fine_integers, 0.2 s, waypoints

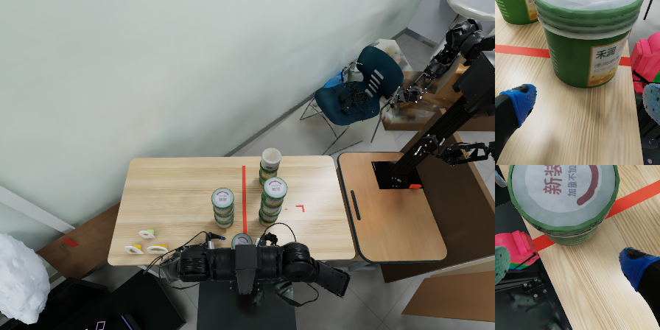R 128 -55 86, 31 64 -70, 89 -45 -1, 93. L 145 85 40, 15 -95 -26, -99 -15 0, 94. Camera -153 18 1322, 51 -3 -86, -3 -100 2
12795,-5496,8620,-21904,-13522,-9080,9346,14465,8487,3989,15258,-13081,11741,9394

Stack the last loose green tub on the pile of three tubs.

12802,-5488,8319,-21975,-13519,-9056,9460,14626,8380,3474,15258,-13090,11711,9460
